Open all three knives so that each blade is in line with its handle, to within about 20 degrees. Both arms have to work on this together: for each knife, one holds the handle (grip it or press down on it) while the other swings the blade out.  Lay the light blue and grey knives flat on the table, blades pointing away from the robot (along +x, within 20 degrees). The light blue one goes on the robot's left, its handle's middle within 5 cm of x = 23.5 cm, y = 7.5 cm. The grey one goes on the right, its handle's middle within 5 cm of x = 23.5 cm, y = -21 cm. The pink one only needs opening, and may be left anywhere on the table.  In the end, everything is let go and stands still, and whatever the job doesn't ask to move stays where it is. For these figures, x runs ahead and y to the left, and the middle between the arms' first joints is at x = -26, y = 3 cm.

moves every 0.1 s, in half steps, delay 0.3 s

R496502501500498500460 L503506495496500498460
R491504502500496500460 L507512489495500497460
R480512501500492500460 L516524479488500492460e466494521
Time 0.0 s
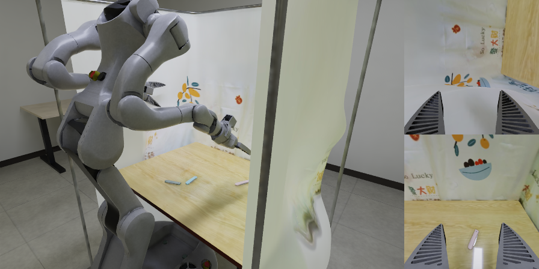C520 R543621526550562561576503435109e436543427 L440570613559535573476594474109e349518478

R471518503498488501460 L521536469481500490460e454492529
R460524502498484501460 L526552457475502489460
R454526505498480501460 L533562449471502488460
R444532505498476501475 L537572442464500486472e478510524
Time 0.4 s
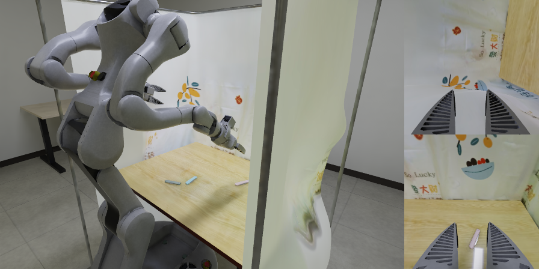C520 R540623526547563563579503438041e436542425 L443574610561537570481593467043e347518479

R441534505498474501500 L542574438462498483493e476516531
R436540505498472501500 L542584433459498485500
R431542506500470500500 L547590429455498484500
R427544507502470499500 L550592429452494483500
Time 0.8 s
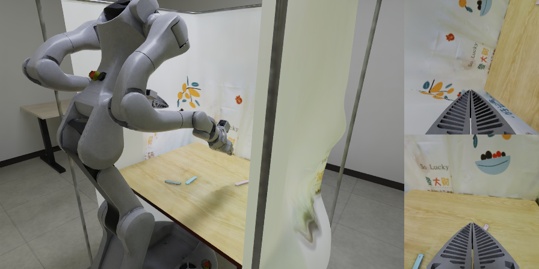C520 R529629528534563569588503453000e440540419 L451590596566548558492581442000e344521483

R427546507503468500500 L551596430450492487500e515548524
R426548505503468500500 L551598430448492489500e516554531
R431546509503468497500 L551602428448492489500
R432546510504468499500 L551602430448490492500
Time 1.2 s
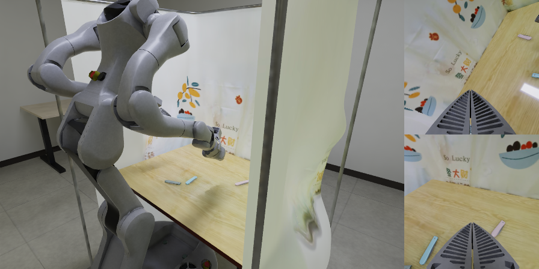C520 R515639529519562576596504473000e446540415 L462609581570558542503556417000e348528486

R435546510504468499500 L551602433448488494500e539560530
R438548511506468498500 L550598439449488496500e535560541
R442546509509470498500 L543602440452490499500
R470526507506482498500e525520511 L528558468473494499500e520536533
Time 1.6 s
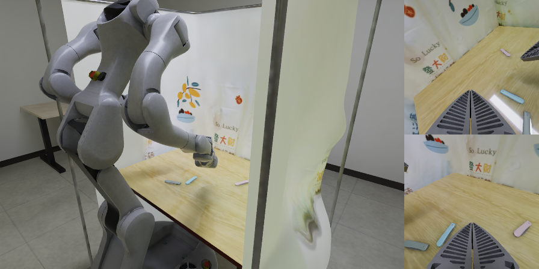C520 R502647530504561579600504492000e451542414 L471627567571566525511525404000e353537490

R474526506504484499500 L526552475474492501500e517534535
R460536508506478498500 L527576464466490503500
R461542507507478496500 L530584461463490503500
R468538509509480498500 L526578472466490503500e537542550
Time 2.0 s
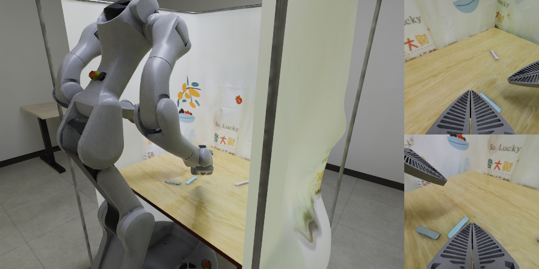C520 R494655531492557582600504508000e458547417 L477643558570570512517500401000e360547497

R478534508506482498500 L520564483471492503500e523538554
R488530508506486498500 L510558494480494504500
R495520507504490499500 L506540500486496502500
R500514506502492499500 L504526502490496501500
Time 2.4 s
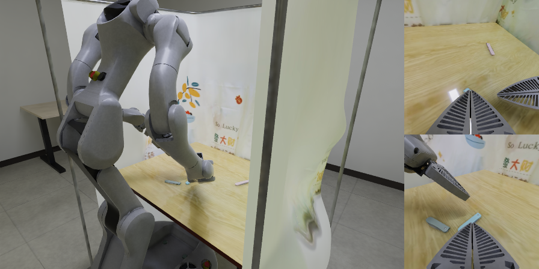C520 R486663531481554582598502522000e463552422 L482659550568573498524476406000e366554505

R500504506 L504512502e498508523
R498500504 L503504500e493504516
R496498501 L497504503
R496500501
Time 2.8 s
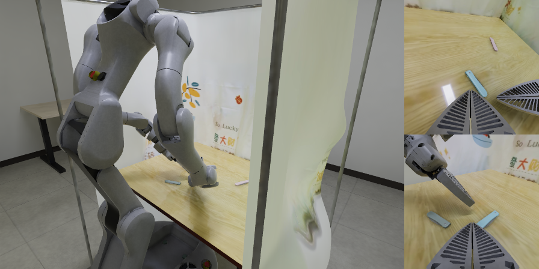C520 R486666532477553582597501526000e467555426 L483665550568573495526469409000e368557510

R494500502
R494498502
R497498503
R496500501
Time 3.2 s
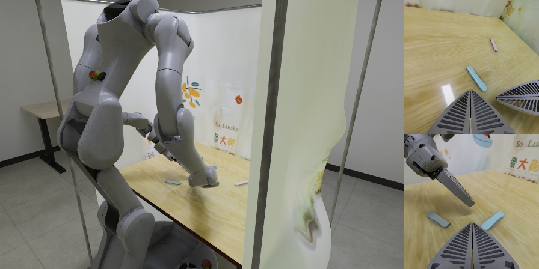C520 R486666532477553582596501526000e467555426 L482665550567574495526469409000e368558511

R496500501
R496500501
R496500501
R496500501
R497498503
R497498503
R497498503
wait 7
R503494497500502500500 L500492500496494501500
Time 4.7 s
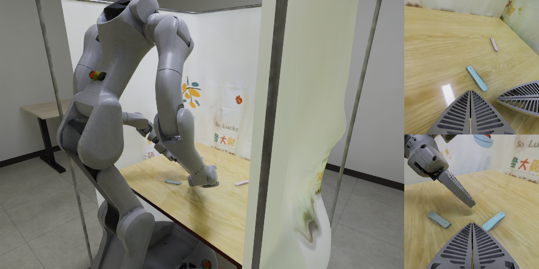C520 R486666532477553582596501527000e467555426 L482665550567574495526469409000e368558511

R506486495500504500500 L501484502491486502500
R523482491500510500500 L521480506483472501500
R525490492500510500500e492492488 L518488506487478500500e509500492
R513500494e496496495 L510494502497492500500e487502516
R509502495e499498498 L494502505e480502522
R524492498498508501500 L515494508491482502500
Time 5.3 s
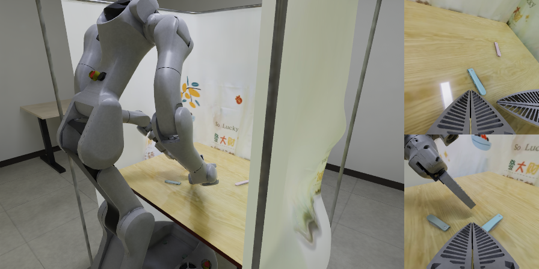C520 R487663532479552583597501524000e466554424 L485662550568574497539461416000e370557508

R524492498498508501500e496494493 L516492507490482501500e515502496
R515498496e497498497 L512492505496492498500e496504511
R509502495e499498498 L498500504e484504521
R531502503500508500500 L521502509490480501500
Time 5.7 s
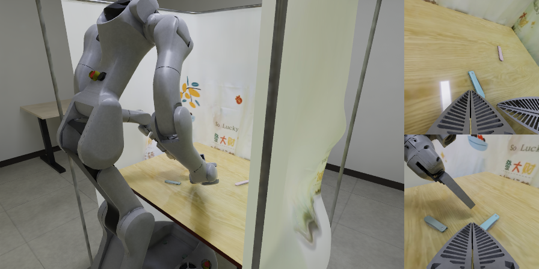C520 R489662532481552583598501522000e465554423 L487662551567574500545459421000e370558509

R530502501500508500500e500502503 L521500509489480499500e523504493
R523500502500506500500e498500501 L516496500493492498500e504504507
R514500501e497500500 Le487504519
R513500500e499500498 Le487504519
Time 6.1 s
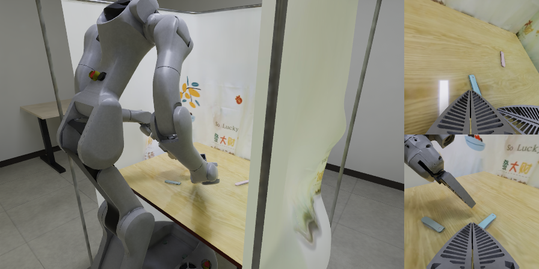C520 R491662532482552583598501520000e465554424 L490662552567574502552455427000e370558511

R535500507500510500500 L521504509490480501500
R535500507500510500500e498502504 L521502509490480501500e523502491
R524498503500506497500e500502503 L516496500494490500500e502504506
R514498501e500500500 Le487504519
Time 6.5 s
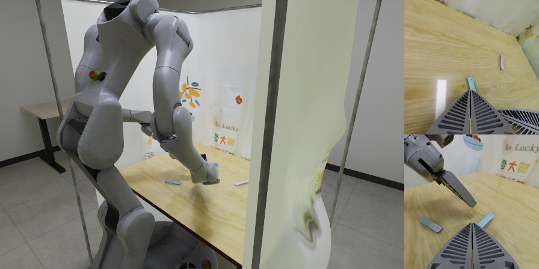C520 R494662533484552584598502517000e465554424 L492662553567574504557452433000e371559512

R527510504500508500500 L516508507492484499500
R524512501500508500500e502506512 L515508508492484499500e516502497
R518504503e501504507 L512500505496492498500e499504508
R526508509500508500500 L521508509492482499500
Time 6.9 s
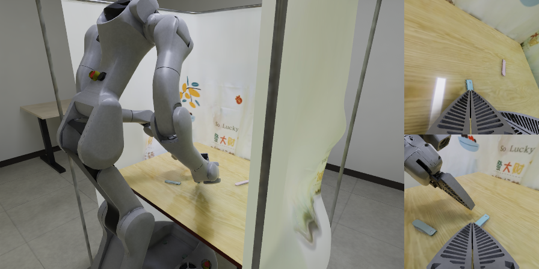C520 R496663533486553584599501515000e465554425 L494663552566575505561450438000e373559512

R526516509500510500500 L519516510489476499500
R520510504500508500500e499508514 L517506504492484496500e507502502
R510510502 L508508506493486498500e495504512
R510508502 L499510508498492501500
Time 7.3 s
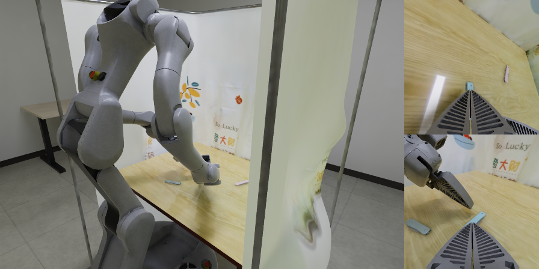C520 R499665534490553584599501511000e466556427 L497665553566575508567446450000e375560511

R507502502 L500504506
R504498502 L501498504
hold
hold
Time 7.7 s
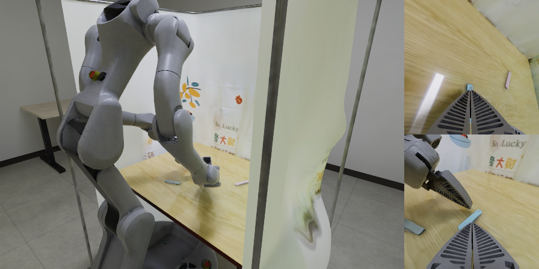C520 R500667535491553584599501510000e466557429 L498666553566575509570444455000e376560512

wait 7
L503502500
L504502499
L510502499
L517502499e498508528
L520504499e497510534
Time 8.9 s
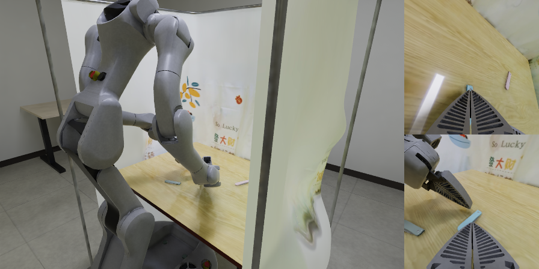C520 R500667535491553585600501510000e466557429 L498666554566575510570444455000e376560513

L512512505
L514512504
L514510498
L512510498
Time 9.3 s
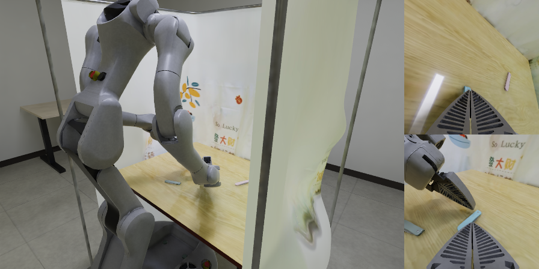C520 R500667535491553585600501510000e466557429 L501667554565575510570445455000e377561515

L509510498e496506527
L505508496e491506526
L493512504
L494508500
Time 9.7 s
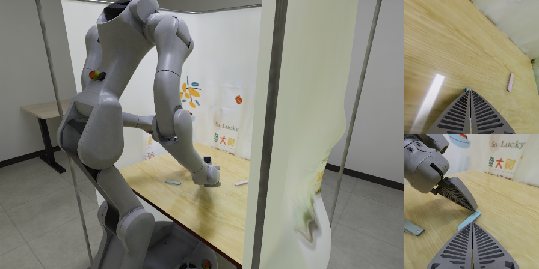C520 R500667535491553585600501510000e466557429 L503669554566575510570444455000e378562518

L499504498
L500504497
L499504496
L499504496
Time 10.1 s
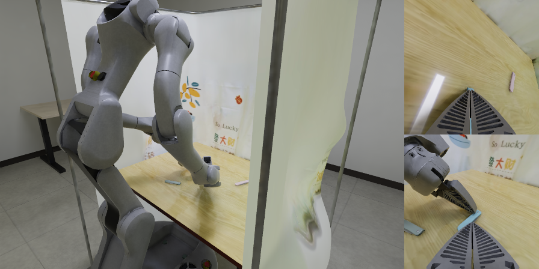C520 R500667535491553585600501510000e466557429 L502671554565575510570445455000e377563520

L499504496e495502512
L499504496e495502512
L496504498
L496504498
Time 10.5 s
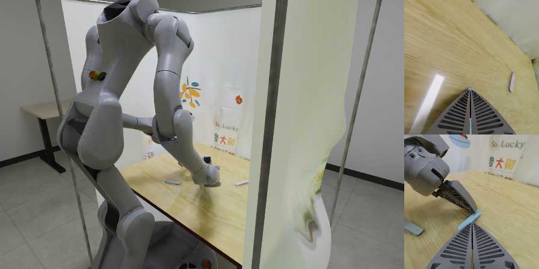C520 R500667535491553585600501510000e466557429 L502671554566574510570444455000e376563521

L497504497
L499504498
L499504498
L497504497
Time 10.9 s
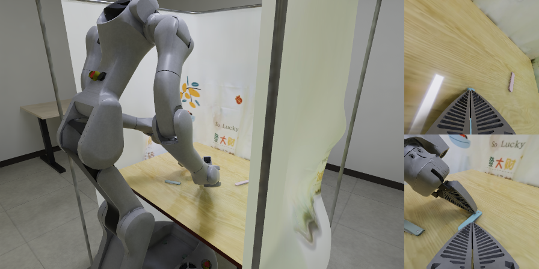C520 R500667535491553585600501510000e466557429 L502671554566574510570444455000e376563522

L497504497
L497506497
L495506497
L495506497
L496506495
L496506495
L496506495
L496506495
L496506495
L496506495
L496506495
R500500503 L496506495
R499500508 L496506495
R500502516 L496506495
R500504521502502499500 L496506495
R496508527 L496506495
R492508531 L496506495
